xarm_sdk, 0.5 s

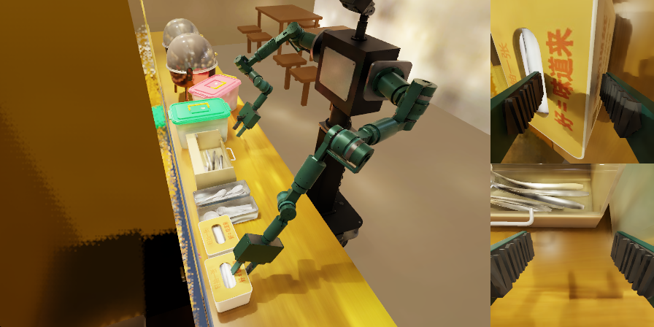R 438 -257 142, 61 -2 -79, -1 -100 1, 71. L 659 555 92, 54 2 -84, -84 -1 -54, 54. Camera 802 1058 1012, -23 -74 -63, -95 30 0
right.set_servo_cartesian([438.2, -257.3, 141.9, 179.1, -37.9, -0.3])
right.set_gripper_position(758)
left.set_servo_cartesian([659.5, 555.4, 92.1, -147.5, 0.5, -88.7])
left.set_gripper_position(572)

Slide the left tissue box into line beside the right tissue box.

right.set_servo_cartesian([438.3, -257.2, 142.0, 179.1, -37.9, -0.3])
right.set_gripper_position(764)
left.set_servo_cartesian([658.6, 554.7, 92.0, -147.5, 0.5, -88.8])
left.set_gripper_position(848)
